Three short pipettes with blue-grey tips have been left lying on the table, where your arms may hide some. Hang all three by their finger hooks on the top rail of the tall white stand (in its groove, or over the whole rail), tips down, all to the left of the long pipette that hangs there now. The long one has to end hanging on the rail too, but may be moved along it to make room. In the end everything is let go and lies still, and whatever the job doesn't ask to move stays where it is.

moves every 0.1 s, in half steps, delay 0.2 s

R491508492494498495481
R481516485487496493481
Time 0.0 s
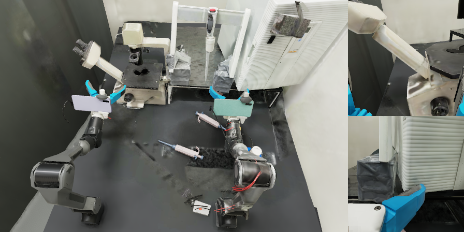C556 R574691424509506599600502491157 L427692430500499600599512500156

R463532470474494485472
R449542457464490478480
R437562440451484471473
R431574429444478468480
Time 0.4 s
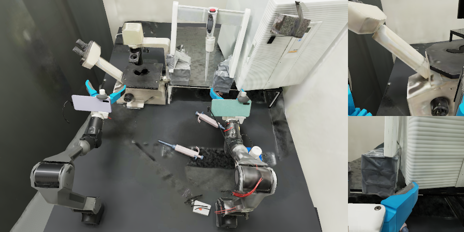C556 R569696420507517598600495494120 L427692430500499600599512500156

R428578420439472467472
R428578412438466469480
R427576402438460469473
R426576391438454469480
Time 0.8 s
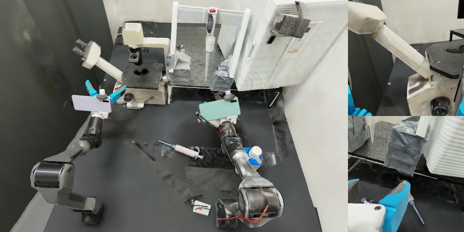C556 R557709408499549587597480513083 L427692430500499600599512500156

R421572382438442471483
R416570375440436475491
R415566370441428479500
R417568365442424483500
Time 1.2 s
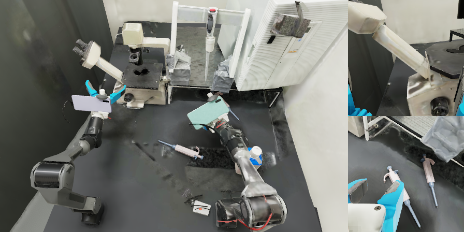C556 R545720390487576563584475548056 L427692430500499600599512500156

R425560370446424488500
R434552378452428494500
R449536405464444499500
R462524428473458500500
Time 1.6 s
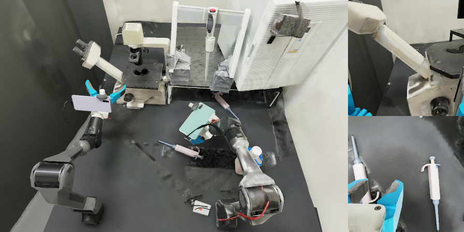C556 R533730370474592529556490582056 L427692430500499600599512500156

R478510457485476500500
R488504476492486501500
R494500487496494501500
R495500491
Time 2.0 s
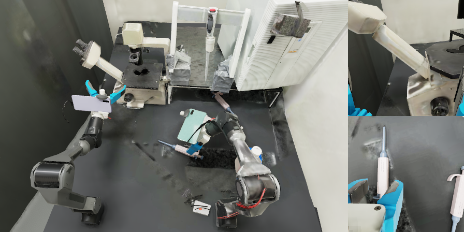C556 R528733363470594515542499591056 L427692430500499600599512500156

R495500491
R497500490
R498500492
R498500494
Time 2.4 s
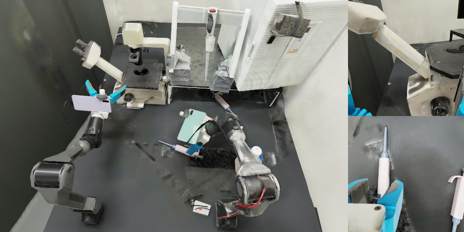C556 R528733363470594514541499591056 L427692430500499600599512500156

hold
hold
hold
hold
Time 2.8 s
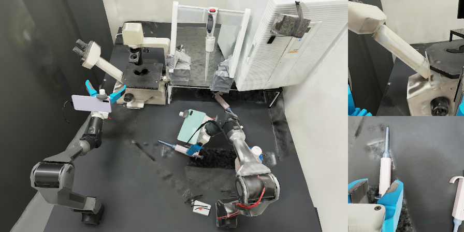C556 R528733362470594513540500592056 L427692430500499600599512500156

R502516493 L506500494501502489488
R502530487497500499500 L513502488499506477488
R500556485 L526504475498512453483
R497570497502502499500 L540500466498516434488
R492568507 L551494461496520413483
R490556514 L558492458494522401487
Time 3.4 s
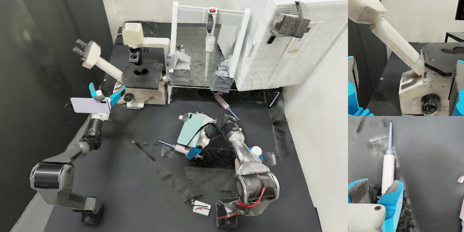C556 R527740358470595510539502592056 L429695427504502600599491497134

R488542516 L561488460490522394483
R490536516 L561488462487524393488
R495524510504502499492 L562488465485524392483
R500516506502502499492 L563490467480524391487
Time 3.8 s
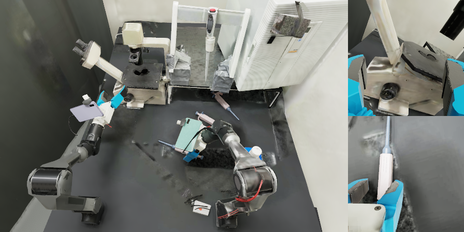C556 R525747360469594512540501592056 L438696421515504599578438491111

R503516497499502498460 L561488468476522392483
R507516496499502498460 L561486468472522391488
R510516497499502496467 L561486468468522393483
R511516496499502496473 L561490468466524393487
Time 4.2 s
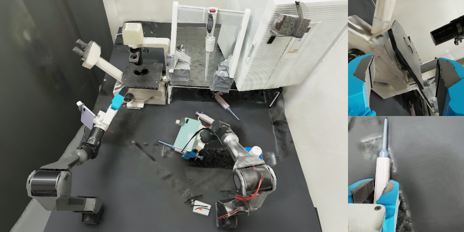C556 R524747361468594513540501592029 L447698417528505596528404497088

R510516497499502496473 L561494468461524397483
R510516497499502496473 L560496471457524396488
R512500498 L558500471453524397483
R513486496 L558502471449522399488
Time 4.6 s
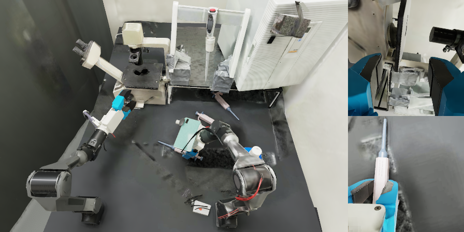C556 R524747361468594513540501592029 L457698412541505591472406518065

R516454497501500497490 L558502471446522402488
R516424497504498499490 L560502471442522403492
R504388526515504508490 L563502467438524404500
R490368554527512519490 L565502467437524407500
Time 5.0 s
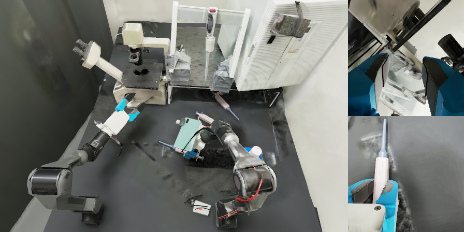C556 R526744360470595513539500592029 L466701408553506585432443546047

R479372586531524530490 L563500467434524410500
R469382608532532540490 L563496467432524412500
R467400609528534542490 L564494469429522414500
R471408608527532540490 L564492469427522416500
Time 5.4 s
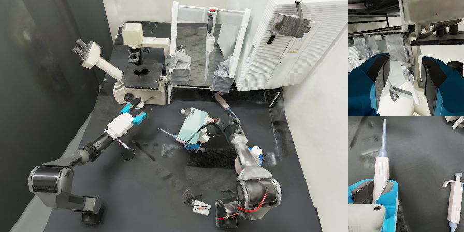C556 R524728370460588526549496587029 L476704403564507577423503564046

R480424588522526531490 L562490470424522419500
R486438567516520524490 L561492468423522422500
R492456542511514515490 L557492469426520431500
R498466528509508508490 L554492470431518440500
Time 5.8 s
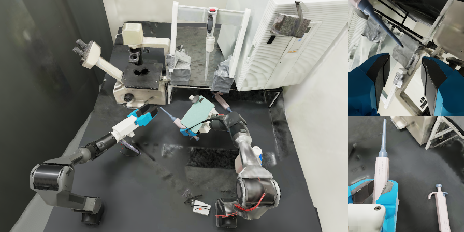C556 R520719383451577541562498578029 L485704397574507567444562555046

R500472519508504504490 L543490476448514454500
R500476515505502503490 L534490481462512466500
R500476515505502503490 L522488489479508481500
R500474515505502503490 L513486494493504490500
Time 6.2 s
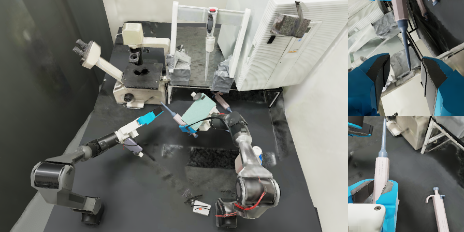C556 R519718385450575543564499577029 L492705393579507560468590531046

R499478511505502503490 L510486497
R497484505 L508486498
R498490501 L506486498
R498492501 L506486500
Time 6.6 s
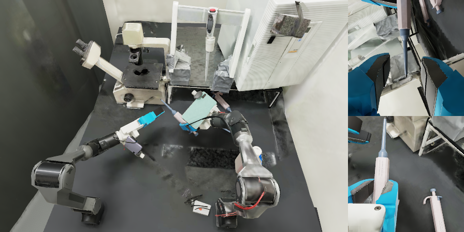C556 R520716386450574545565498576029 L493705392580508559471592527046

R498494501 L504486501
R498496501 L503490501
R499496498 L501492502
R499498498 L501496502
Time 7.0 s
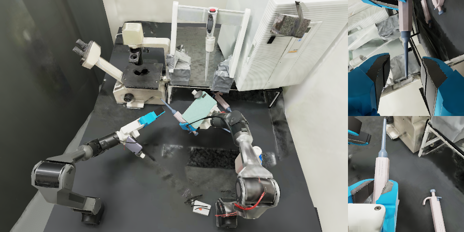C556 R519715387450574545565497576029 L494704392581506559473592528046

hold
hold
hold
hold
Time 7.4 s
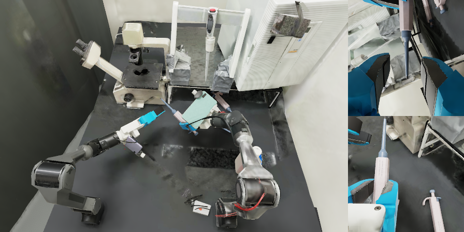C556 R519715387450573546565497576029 L494703392581506559473592529046

L513506508496500501500
L529510518490500503500
L544514532490498503500
L547518544490496501500
L540520542492494501500
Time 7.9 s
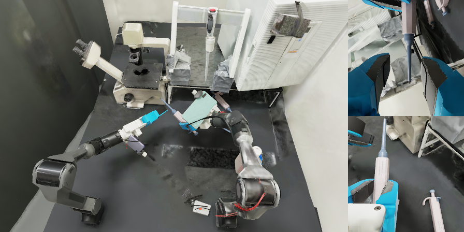C556 R519715387450573546565497576029 L499702394582507557473592528046

L530518537494496502500
L514514525497496503460
L502510514499496504460
L496510508499498504469
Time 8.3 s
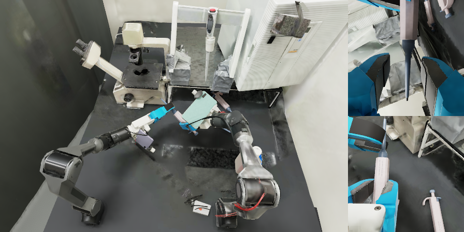C556 R519715387450573546565497576029 L506704399581508558473593525030

L497510503499498503489
L497506503499498503491
L497506503499498503491
L497508503499498503491
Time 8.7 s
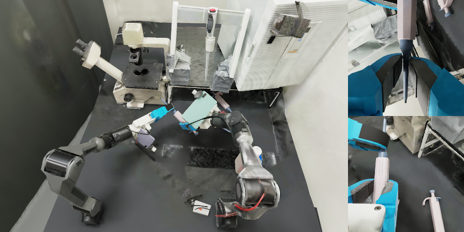C556 R519715387450573546565497576029 L506704400581508558473593524009

R500502500500500500523 L497508503
R500502500500500500523 L497506503
R500502500500500500517 L497506503
L500496500
L503488495
L503488495
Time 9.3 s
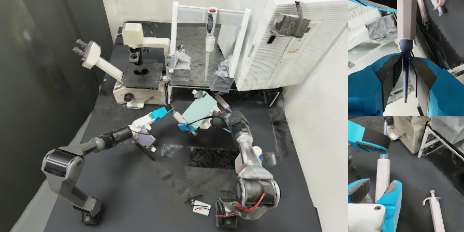C556 R519715387450573546565497576049 L505707400580511559469592523009

L503488495
R508492491 L503490497
R516480484 L501492497
R533460471 L501494497
R544446459
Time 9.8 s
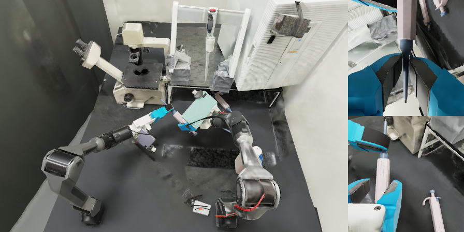C556 R520713387450573547566497575049 L505706400580510559471593524009

R585454484497500490500
R619470513496502480500
R640512544494500475500
R646548563493498471500
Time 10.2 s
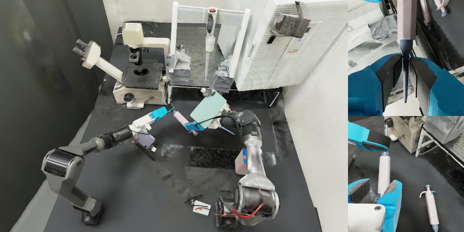C556 R531705384452574547566496575049 L505706400580510559471593524009

R627590569490492474500 L497486511498496492491
R607614573488488476500 L497472522496490487491
R584618568491486480500 L491446545493478471491
R576610566494486481500 L488424562489470457491
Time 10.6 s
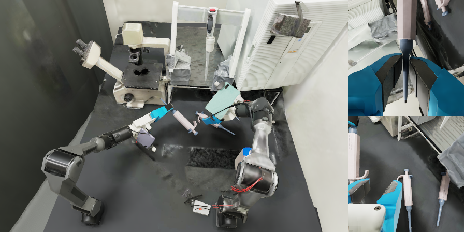C556 R551716395461582541563492577049 L505705401579509561473594522009

R561584554499490484500 L483402579483462440491
R549562543500492487500 L481390586480460429491
R534534527501496491500 L492386574473464416491
R524514516502498493500 L502384560470472407491
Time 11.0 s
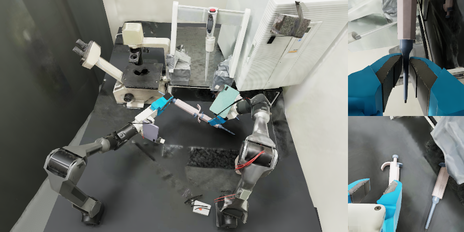C556 R559732403463586536558491581049 L504691412566494575499600510009

R518506509503500495500 L516382543472480398491
R517504507 L523382533472484393491
R517504507 L528386523474490393491
R514504506 L528392516476492392491
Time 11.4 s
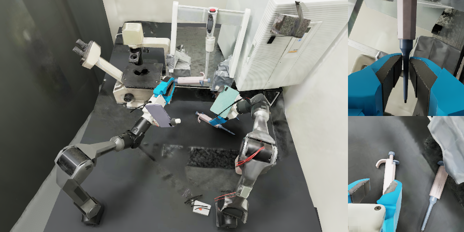C556 R560733404464586536557490582049 L508672420545477587551586496009

R512504505 L530400514479496393491
R509502503 L531406511479500395491
R507502502 L530416514483504399491
L528424516484506404491
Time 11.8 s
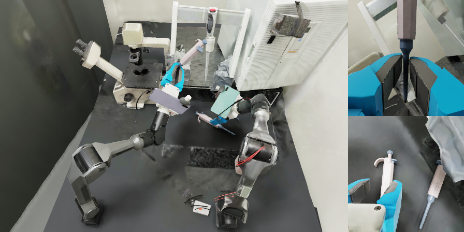C556 R562733405465586537557489581049 L513654423522469592592539491009

L526440528489506426491
L524456536493506446491
L522476543497504471491
L523492545499504492491
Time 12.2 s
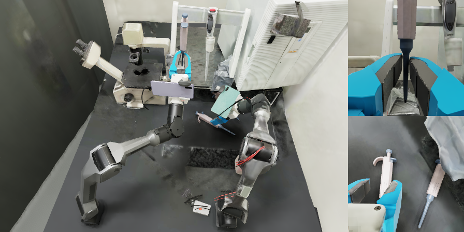C556 R562733405466586537557488581049 L515642428506469595599489490009

L523502533
L523502518502506508491
L521498508502506508491
L524494503502506506491
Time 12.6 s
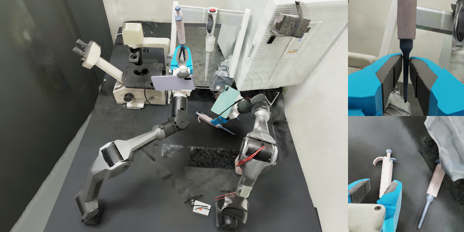C556 R562733405466586537557488581049 L515642433503470595598482491009

L523492501502506508491
L521492502504506507491
L517494501504504505491
L511494501
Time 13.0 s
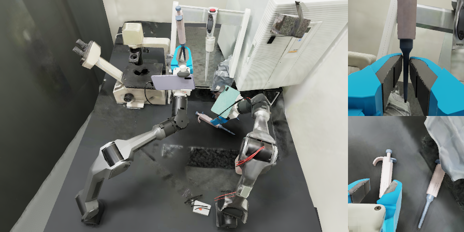C556 R562733405466586537557488581049 L517642433505470595598483490009

L506496500
hold
hold
hold
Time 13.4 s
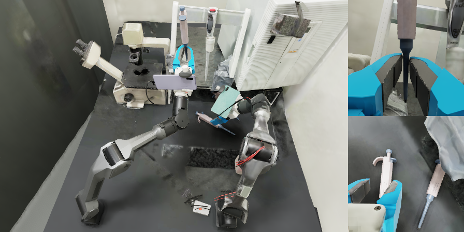C556 R562733405466586537557488581049 L518642433506469595598484488009

hold
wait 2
R493514504 L493492511
R486528509 L488484523
R476548516 L491482543
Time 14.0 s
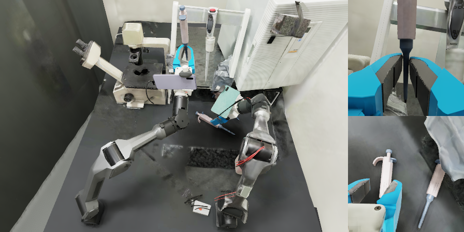C556 R563734405466586537557488581049 L518641434506469595598484488009

R465562522498502501500 L495486558
R462558520 L498500561
R468548519 L505512557
R473536515 L509516548
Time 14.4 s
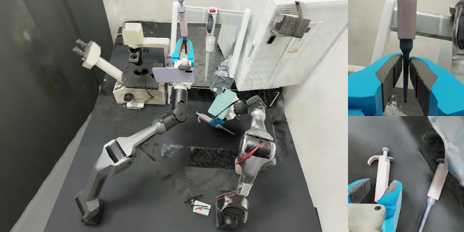C556 R560742408467587537557487581049 L517636442505467594598484489009

R479530513 L516514537
R483520505 L513516529
R485516500 L510516524
R488516495499500503460 L505522517
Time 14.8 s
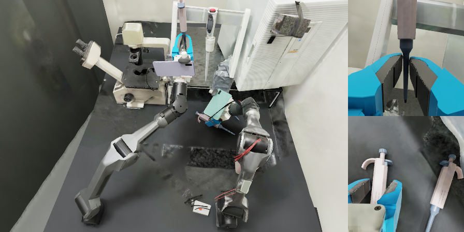C556 R558746411467587538558487580049 L517638449505468594598485489009

R489518493499500503460 L506532513
R489516493499498503466 L509542508
R491514492496498501473 L508550506
R489514491496500501473 L503550503
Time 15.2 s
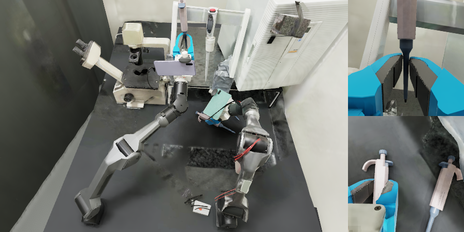C556 R557746412467586539558486580029 L518640449506467594598485488009

R491516490496500501473 L498542501
R493514492 L494526502497500497517
R493514492 L490512501497498497517
R493514492 L490508501497498497512
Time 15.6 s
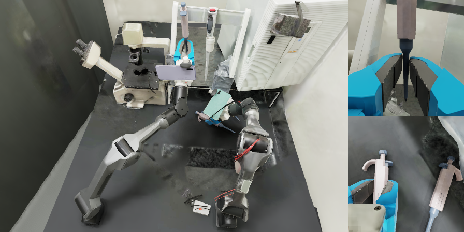C556 R557746412467586539558486580029 L519646450507468595598486488013

R493514492 L492508501
R493514492 L492508501
R493514492 L492508501
R495514491 L494508500
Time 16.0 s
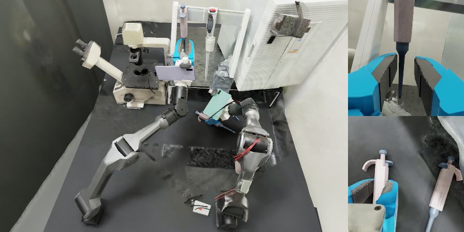C556 R557746412467586539558486580029 L519646450507468595598486488025

R495514491 L496512493
R493512492 L495514485
R493514492 L495516472
R493514492 L494514462
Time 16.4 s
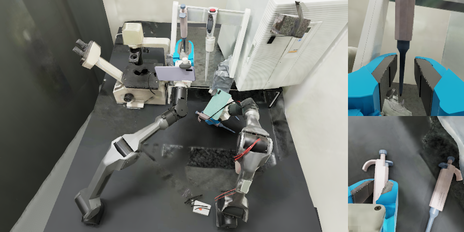C556 R557746412467586539558486580029 L519648449506470595598485489025

R498496488 L496510453
R501478485 L496508449
R497440476501492497490 L500494446496506493506
R493404471506484494490 L505482444490514488506
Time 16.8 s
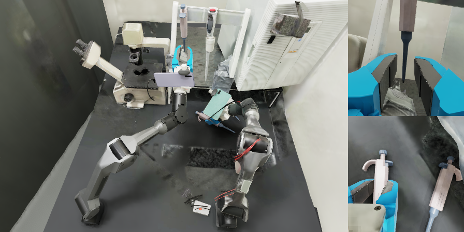C556 R557746412467586539558486580029 L517652442505471596598485490025

R467380469521454481490 L511466429480522502505
R447370477535432470490 L517460415471528515500
R435382481544414459490 L516478405476524552500
R427396481546406454490 L515498401486520582500
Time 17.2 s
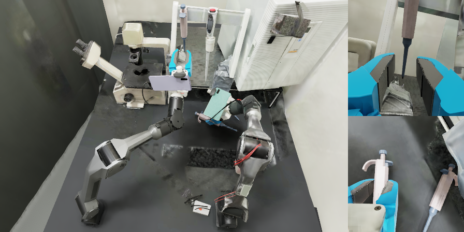C556 R554735407467587538541477588029 L515646432512480597597482484032

R429408483548404453490 L509526409499518603506
R433416481550406453490 L505546417504516612506
R438422484550406453490 L501552422513518613505
R441424487552406452490 L495550426517518614500
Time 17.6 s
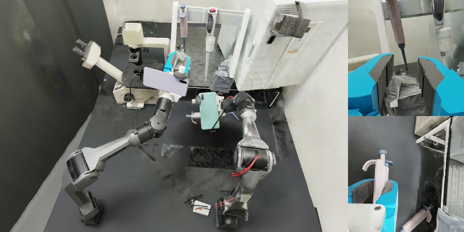C556 R541723403467585540484453587029 L513644416526493596593528477037

R445428492552408452490 L492546429523520612505
R446430496553408450490 L489544432529520610500
R449432504553408450490 L489542438533522611500
R452430509556408451490 L491542444537522610500
